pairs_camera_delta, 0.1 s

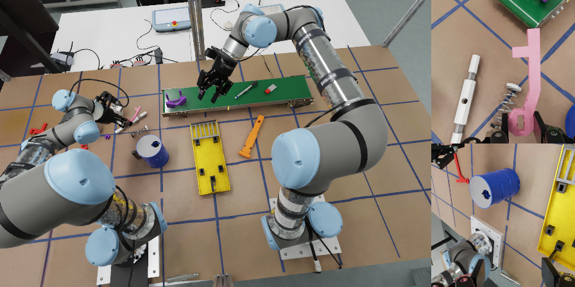R -34 -168 823, -46 77 44, 75 7 66, 62. L -412 -101 1019, 34 12 93, 78 51 -35, 29. Camera 1019, -2 -42 -91

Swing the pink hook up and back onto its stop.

R: position x=+0 y=+0 z=+0 grip=-1 | L: position x=+93 y=-18 z=-31 rotation rx=+5.2 ry=+7.9 rz=+5.8 grip=-28
